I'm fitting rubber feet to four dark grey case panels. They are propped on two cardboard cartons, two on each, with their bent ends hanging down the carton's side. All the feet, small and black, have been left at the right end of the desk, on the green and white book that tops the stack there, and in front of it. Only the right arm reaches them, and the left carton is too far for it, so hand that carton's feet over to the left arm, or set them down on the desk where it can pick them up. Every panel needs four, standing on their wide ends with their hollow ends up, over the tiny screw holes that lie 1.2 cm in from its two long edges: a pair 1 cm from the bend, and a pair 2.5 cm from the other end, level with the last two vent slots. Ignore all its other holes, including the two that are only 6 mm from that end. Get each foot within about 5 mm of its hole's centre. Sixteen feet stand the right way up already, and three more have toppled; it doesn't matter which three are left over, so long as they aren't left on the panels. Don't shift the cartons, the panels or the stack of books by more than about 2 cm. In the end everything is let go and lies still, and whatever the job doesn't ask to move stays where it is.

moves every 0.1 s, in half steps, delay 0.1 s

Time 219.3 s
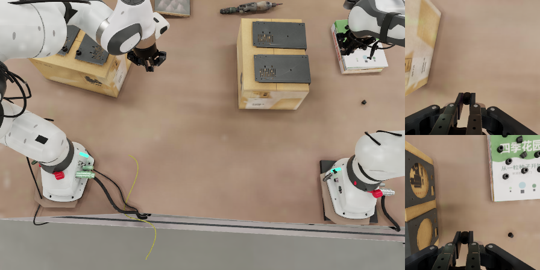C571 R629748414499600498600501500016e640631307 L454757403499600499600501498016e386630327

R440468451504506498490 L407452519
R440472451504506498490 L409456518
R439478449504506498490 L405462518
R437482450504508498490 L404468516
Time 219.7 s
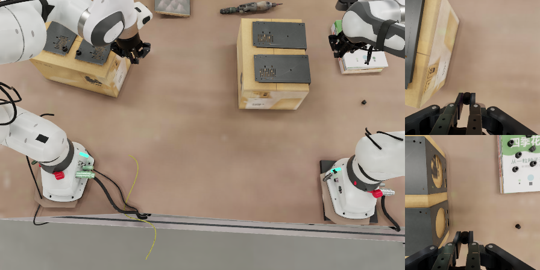C571 R620743407499600499600501500016e640632299 L442750406499600499600501498016e381630319

R437488450504508498490 L404474516
R437496450504508498490 L402486517
R438502452502506499490 L401494519
R441512454502506499490 L405510518
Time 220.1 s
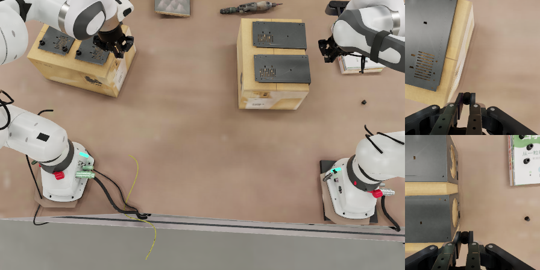C571 R610740401499600499600501500016e640633293 L429747409500600499600500499016e377631313

R448518460502506499490 L411520517
R461522467503508497490 L427524514
R471526476504508498490 L443530515503506501490
R480528485504508498490 L457532516505506502490
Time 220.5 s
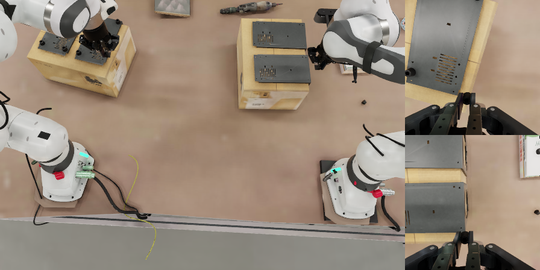C571 R602742395500600498600500500016e640634290 L418748410501600497600499499016e375631311

R483528492506506499490 L465534516505506502490
R486526498506506499490 L472532515505506502490
R489526501507506501490 L477530517505506502490
R491526504507508501490 L482530517505506502490
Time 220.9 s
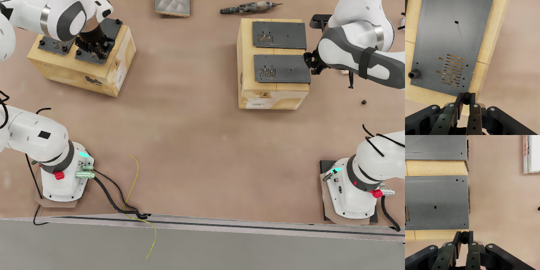C571 R600745392500600497600500500016e640634290 L414752410501600497600499499016e375631311

R492526506507508501490 L482530517505506502490
R492524506506506499490 L483528516504504500490
R493524508506506499490 L485528516504504500490
R493522508504506500490 L486526517504504500490
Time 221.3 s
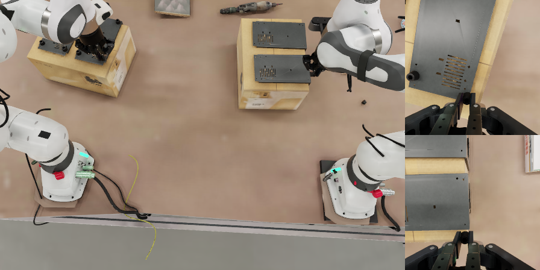C571 R599747391500600498600500500016e640634290 L413754410501600498600499499016e376631313

R493520510504506500490 L488522517504506500490
R493518510504506500490 L490518516503506503490
R492516510504506500490 L490514516503506503490
R492514510504506500490 L490512516503506503490
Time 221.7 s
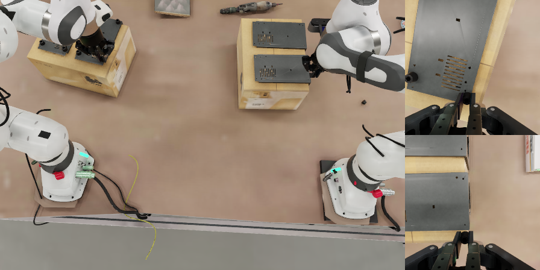C571 R599748391500600497600500500016e640634290 L413756410501600498600499499016e376631314

R493512510504506500490 L490510516504504500490
R492512510506506499490 L490510516504504500490
R495512509504506500490 L491510513
R498508505 L493508508
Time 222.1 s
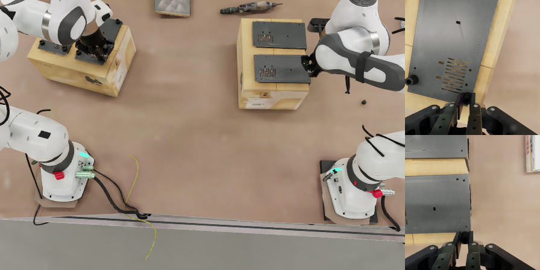C571 R598749392500600499600500498016e640634291 L412756412500600499600499498016e376631314

R502504504 L495506504
hold
hold
hold
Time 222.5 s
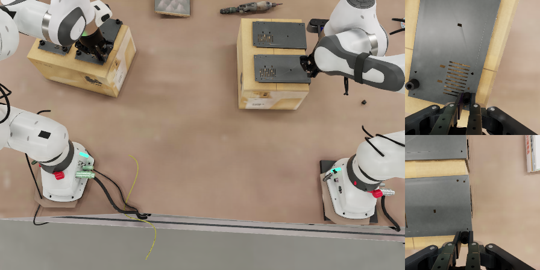C571 R598750392500600500600500497016e640634292 L411757413500600499600500497016e376631316

hold
hold
hold
hold
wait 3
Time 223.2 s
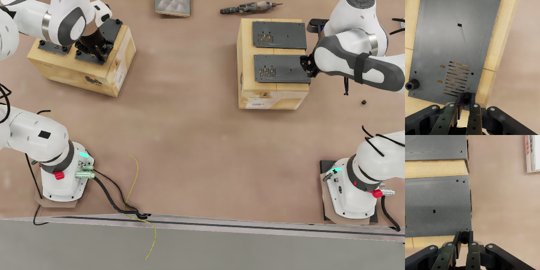C571 R598750392500600500600500497016e640634292 L411757413500600500600500497016e376631316

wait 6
R499510498
R499518498
R499522498
R499528498
R497530499
R497532499
R496530500
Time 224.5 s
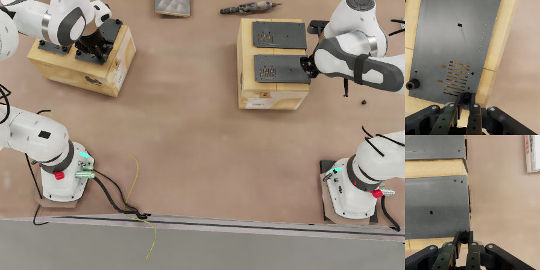C571 R599752392500600500600500497016e640634292 L411757412500600500600500497016e376631315

R495528498
R495524498
R495522498
R495518498
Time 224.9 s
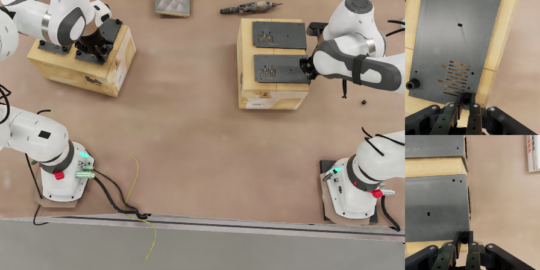C571 R599754392500600500600500496016e639633294 L411757412500600500600500497016e376631315

R495514498
R495512498
R495512498
R495510498
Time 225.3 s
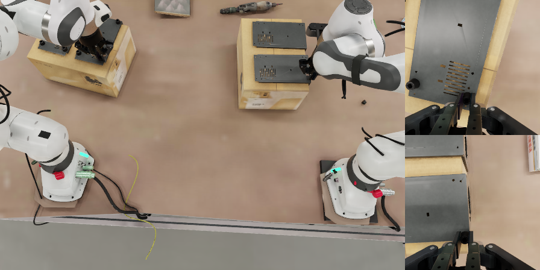C571 R599755392500600500600500497016e639633295 L411757412500600500600500497016e376631315

R497508499
R497504499
hold
hold
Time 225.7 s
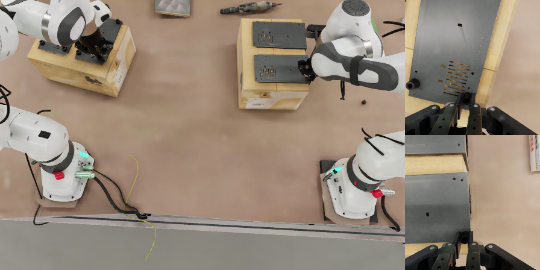C571 R598756392500600500600500497016e639633296 L411757412500600500600500497016e376631315

hold
hold
R500498500500500500528 L502500499500500500529
R500498500500500500528 L502500499500500500529
R500498500500500500527 L502500499500500500529
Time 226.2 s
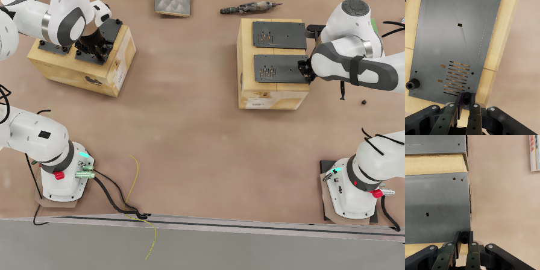C571 R598756392500600500600500497020e639633296 L411757412500600500600500497020e376631315

R500498500500500500519 L502500499500500500519
R500498500500500500511 L502500499500500500509
hold
hold
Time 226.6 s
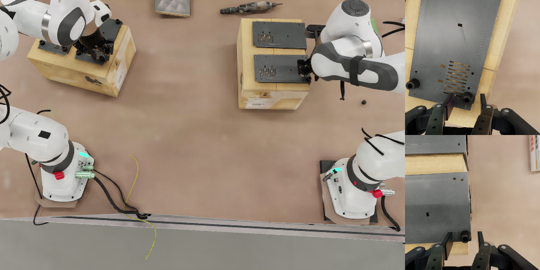C571 R598756392500600500600500497043e639633296 L411757412500600500600500497045e376631315

hold
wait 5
R504480505500500500489 L500490500
R507460506500500500489 L500480500
R524444520500500500491 L496468502
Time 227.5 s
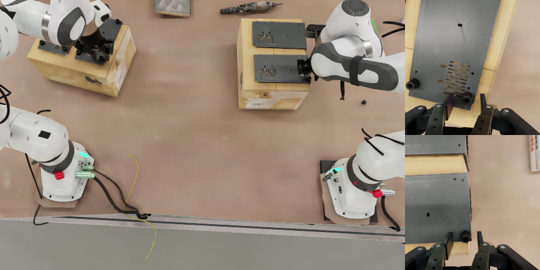C571 R598756393500600500600500497037e639633295 L411757412500600500600500497045e376631315

R542434529 L494458501
R564444543 L489450505
R579460552 L484446508
R582476554495494498500 L480448509
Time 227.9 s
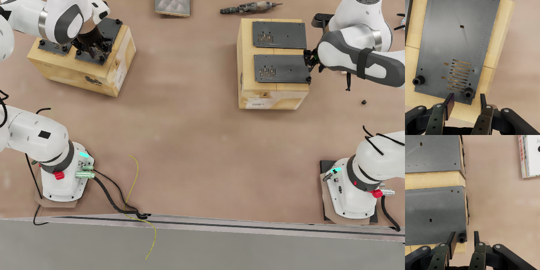C571 R602747398500600502600501495032e639633293 L411753412500600500600500497045e375631311

R583494556495494498500 L475450512
R582506559493492499500 L471450513
R579516561493492499500 L469452514
R578526565493492499500 L465452516
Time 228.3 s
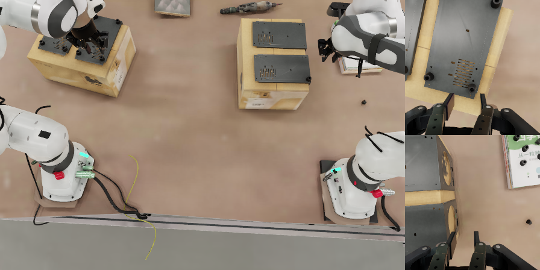C571 R614745405500600503600501494032e639633296 L409746412501600500600499499045e373632307

R578532570495492498500 L464452517
R577538570495492498500 L464454517497504503500
R577544570497492497500 L462454518498504505500
R577548570497492499500 L462454518498504505500
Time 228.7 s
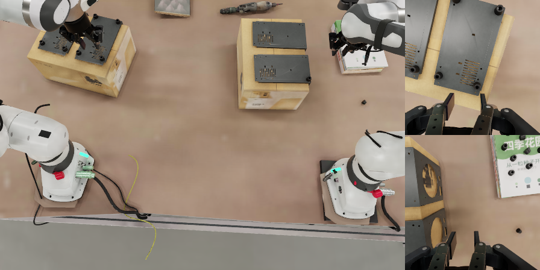C571 R625747413500600501600500494032e639632305 L406740413502600500600498499045e372633304

R575552571497494499500 L462454518499506503500
R577554570497494499500 L460454518499506503500
R577556570497492497500 L456454518
R576558569497492497500 L456456518
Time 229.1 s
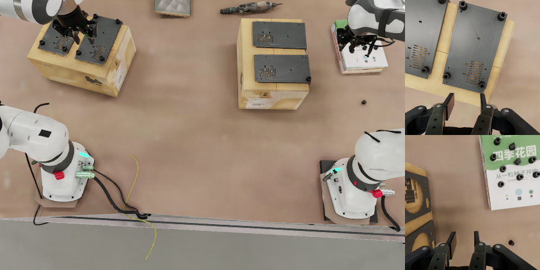C571 R635753422499600501600501494032e640631316 L403735414502600500600498499045e372633303

R575560567497492497500 L454460519
R575562567497492499500 L451464518
R577566566497492499500 L446472521
R576568564497492499500 L444476521
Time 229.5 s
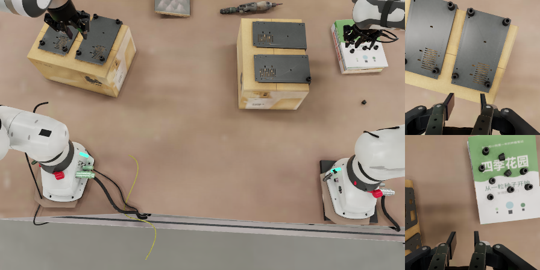C571 R644760430499600501600501494032e641633327 L399730416502600500600498498045e371634301

R570572560497492497500 L444484521
R560572554497494499500 L447490520
R550564545497494499500 L453496517
R541558536497494499500 L461502516497504503500
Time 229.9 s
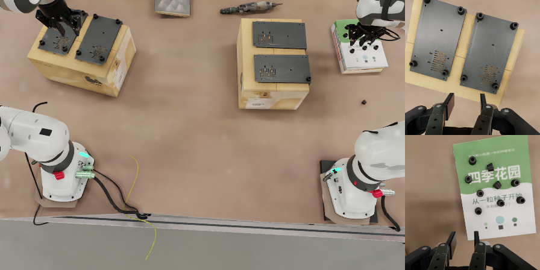C571 R653767437500600501600500494032e643636338 L393728418502600501600498499045e371634301

R533552529499492498500 L467506515497504503500
R526546523499492498500 L470508516497504503500
R522540519499494498500 L474510514498504505500
R519536513500494500500 L476512515498504505500
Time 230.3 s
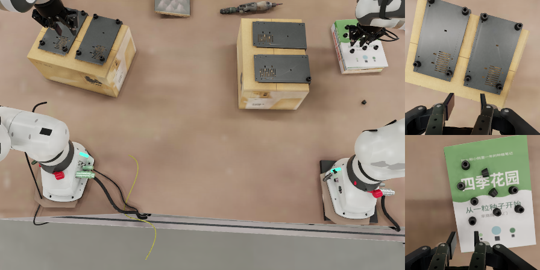C571 R656773440500600500600500494032e645638345 L390728418502600501600498499045e371634301

R520534510500494500500 L478514515498504505500
R519534509500494500500 L479514516
R517532508498494501500 L479514516
R514530507498494501500 L481514516
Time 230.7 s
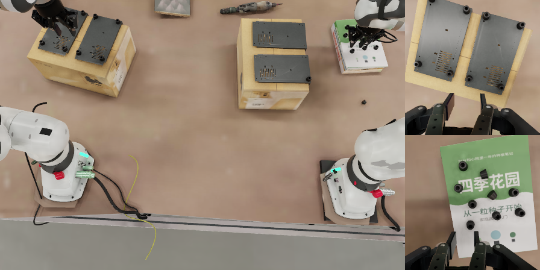C571 R657776441500600500600500495032e645639347 L390729418501600500600499499045e371634302

R512530508498494501500 L481514516
R512524508 L481512516
R511520506 L482512517
R511518506 L482510517
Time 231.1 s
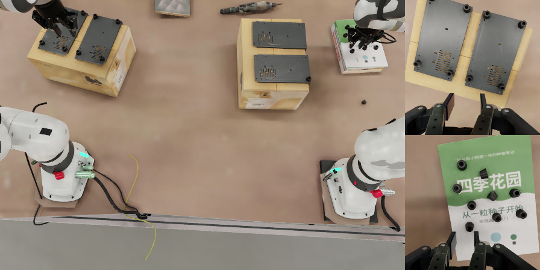C571 R657778442500600500600500495032e645640349 L390730418501600499600499499045e371634303

R511516506 L482510517
R511516504 L484510514
R511516504 L490506511
R511514504 L496502506
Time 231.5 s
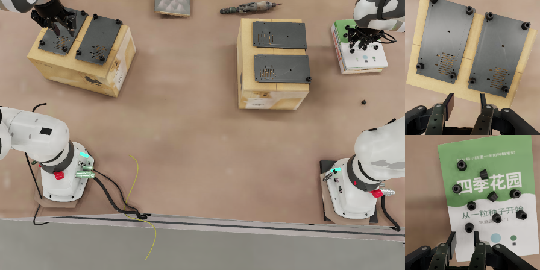C571 R658779442500600500600500496032e645640350 L388731419500600500600500497045e372633304

R508510503 L500498504
R503506503 L501494502
L501494502
L501494502
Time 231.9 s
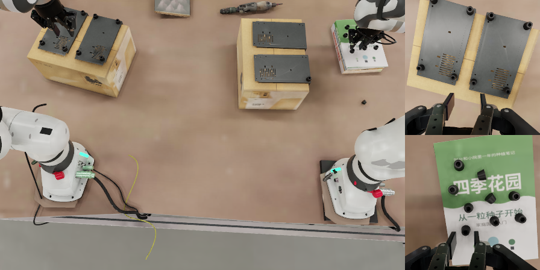C571 R659781442500600499600500497032e646641351 L387732420500600500600500497045e372633305

R497496499 L500494500
R497496499 L502496499
R497496497
R497498497
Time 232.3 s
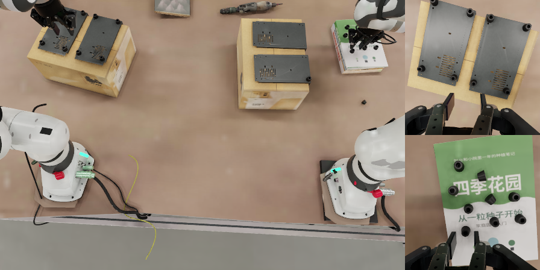C571 R659781443500600500600500497032e646641351 L387731420500600500600500497045e372633305

R497498497
R497498497
R498498496
R499498498
R501498497
R501498497
R501498497
R501498497
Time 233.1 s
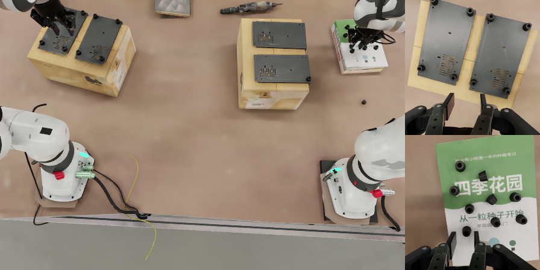C571 R659781443500600500600500497032e646641351 L387731420500600500600500497045e372633305

R501498497
R499498498
R498508496
R498516496
R498520496
R499526498
R500530500
R499532503
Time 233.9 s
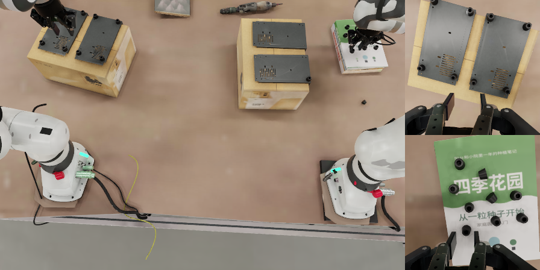C571 R659781442500600499600500497032e646642352 L387731420500600500600500497045e372633305

R500532504
R500530504
R500528504
R500524504
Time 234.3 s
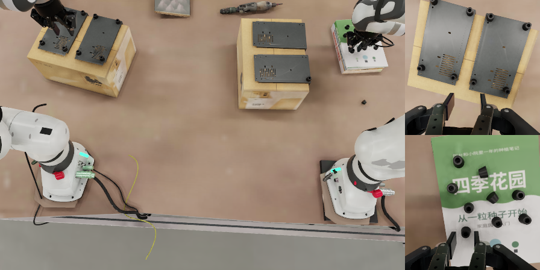C571 R659784442500600499600500497032e646642353 L387731420500600500600500497045e372633305

R500520504
R500516504
R500514504
R500512504
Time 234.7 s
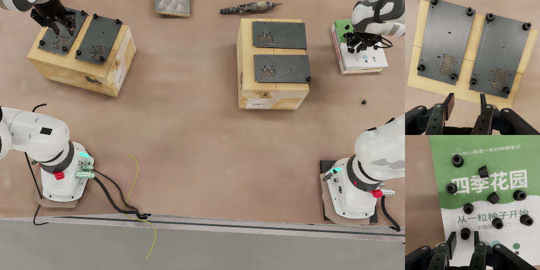C571 R659785442500600499600500497032e646643354 L387731420500600500600500497045e372633305

R500510504
R499506503
R499500503
R498498505
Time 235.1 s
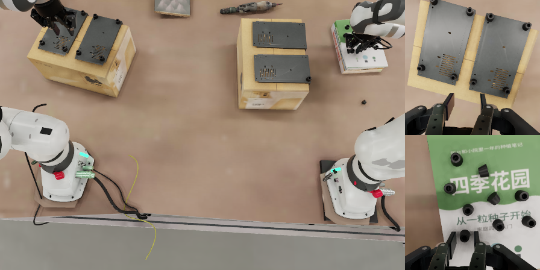C571 R659787442500600499600500497032e646644355 L387731420500600500600500497045e372633305

R498496505
R497496503
R499498503
hold
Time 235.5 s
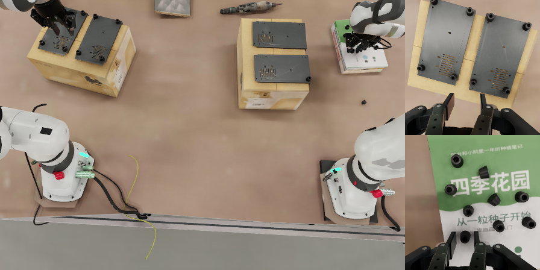C571 R659787442500600500600500497032e646644355 L387731420500600500600500497045e372633305

hold
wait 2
R501500497500500500468
R501500497500500500468
R501500497500500500470
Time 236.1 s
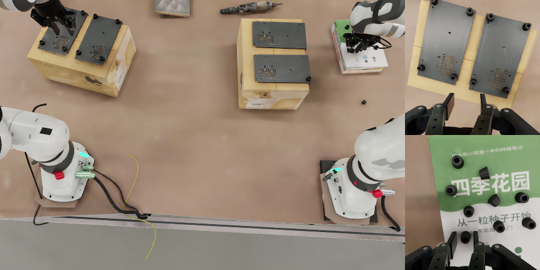C571 R659787442500600500600500497025e646644355 L387731420500600500600500497045e372633304

R501500497500500500480
R501500497500500500484
R501500497500500500484
R501500497500500500485
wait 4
R496482495
R492462493
R478438486
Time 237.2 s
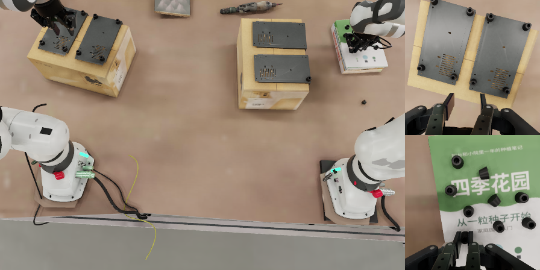C571 R659786443500600500600500497015e646643354 L387731420500600500600500497045e372633304

R465416477
R441398459
R421388444
R406388429
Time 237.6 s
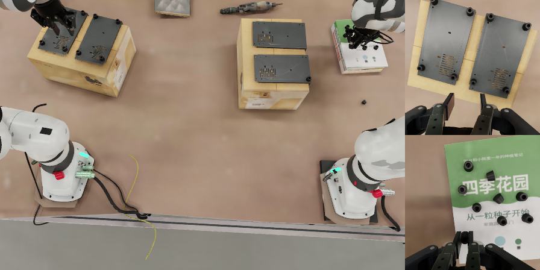C571 R654777442499600500600501498015e644640348 L387731420500600500600500497045e372633304

R398390422
R398398417
R397406415500504496490
R409420421499504494490
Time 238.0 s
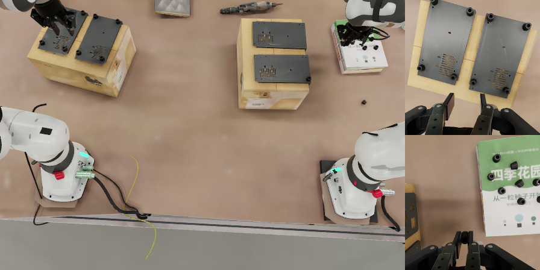C571 R638763434498600500600502499015e641634334 L387731420500600500600500497045e372633304

R418432428500504496490
R429442436500504496490
R433448441
R429452442
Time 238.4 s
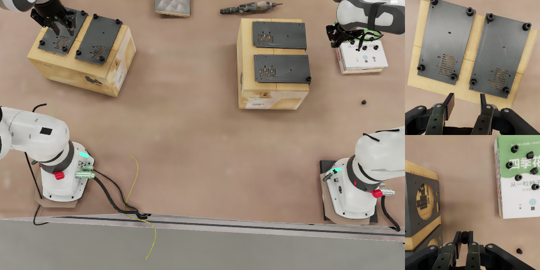C571 R624754426499600500600501499015e639632321 L387731420500600500600500497045e372633304

R427454446
R422456446
R419458445
R420462446
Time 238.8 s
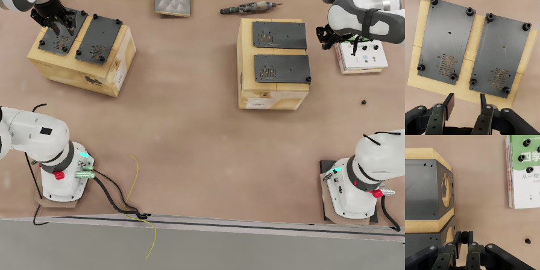C571 R613748420500600500600500499015e638631314 L387731420500600500600500497045e372633304

R420466446
R418468447
R418472447
R417476448
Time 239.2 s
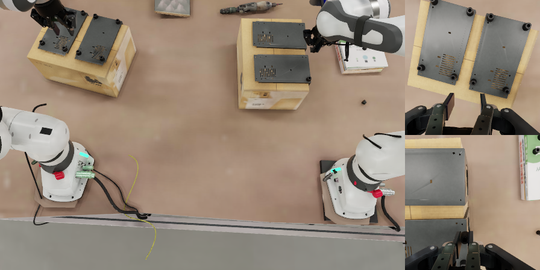C571 R600744414499600500600501500015e637631309 L387731420500600500600500497045e372633304

R417480450
R418482452
R416488453
R415490453
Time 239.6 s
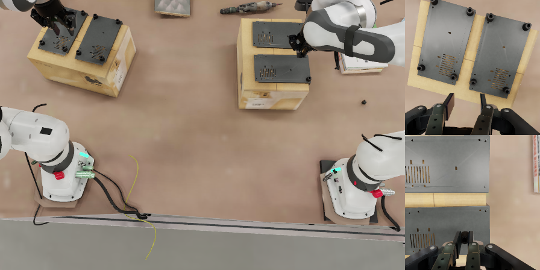C571 R587743407500600500600500500015e636631307 L387731420500600500600500497045e372633304

R414492456
R413500459
R410508462
R409514465
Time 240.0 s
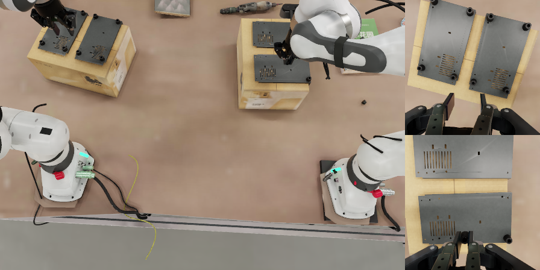C571 R575743400500600501600500499015e635632306 L387731420500600500600500497045e372633304

R412524472
R420530480
R434530486
R447532491
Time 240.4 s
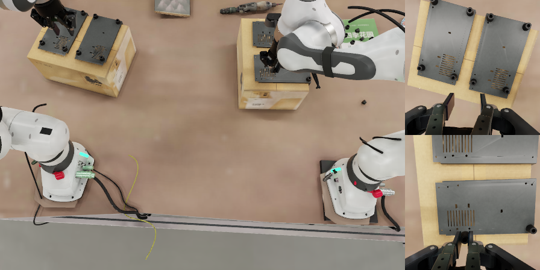C571 R564747394501600500600499499015e633632309 L387731420500600500600500497045e372633304

R457530498
R465526501
R470522503
R476518505
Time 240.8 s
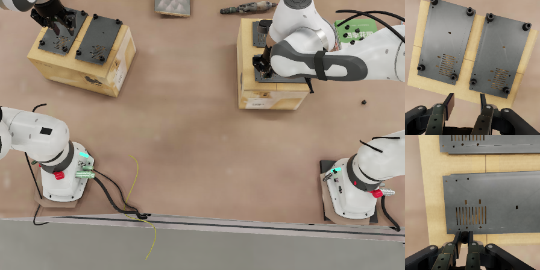C571 R559751392500600499600500499015e631632312 L387731420500600500600500497045e372633304

R480516505
R484516508
R485516507
R488514508
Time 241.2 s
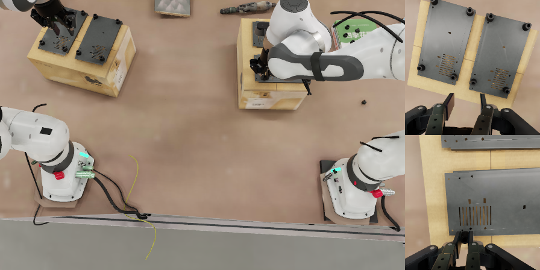C571 R557754392499600498600501498015e630632315 L387731420500600500600500497045e372633304

R490514507
R490510507
R492506506
R492502506
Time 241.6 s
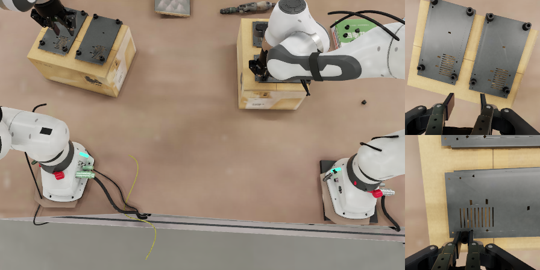C571 R557756392499600498600501498015e629632316 L387731420500600500600500497045e372633304

R492500506
R492500506
R492500506
R494500505
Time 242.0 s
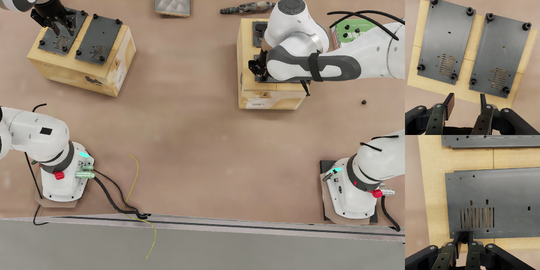C571 R557756392500600499600500498015e629632317 L387731420500600500600500497045e372633304

R495500504
R497500503
hold
hold
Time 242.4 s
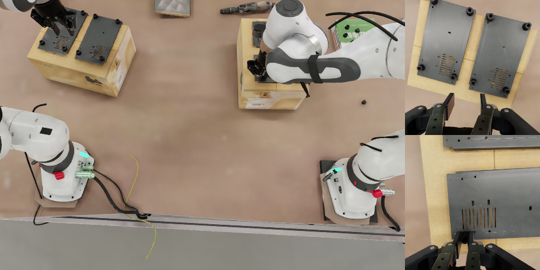C571 R556756392500600500600500497015e629632317 L387731420500600500600500497045e372633304

hold
hold
hold
hold
hold
